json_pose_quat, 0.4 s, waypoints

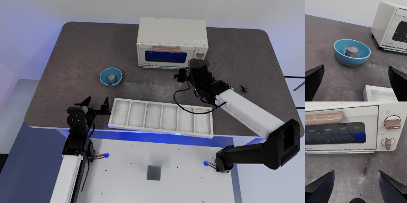R 364 -134 192, 82 14 -55, 7 -99 -15, 59. L 235 278 119, 98 -14 -17, -10 -97 21, 88. Camera -175 11 857, 49 2 -87, 6 -100 2
{"right": {"position": [0.364, -0.134, 0.192], "rotation": [0.082, -0.882, 0.004, -0.465], "gripper": 0.059}, "left": {"position": [0.235, 0.278, 0.119], "rotation": [0.116, 0.764, 0.029, 0.634], "gripper": 0.088}}

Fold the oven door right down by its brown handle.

{"right": {"position": [0.455, -0.048, 0.245], "rotation": [0.012, -0.935, -0.004, -0.355], "gripper": 0.058}}
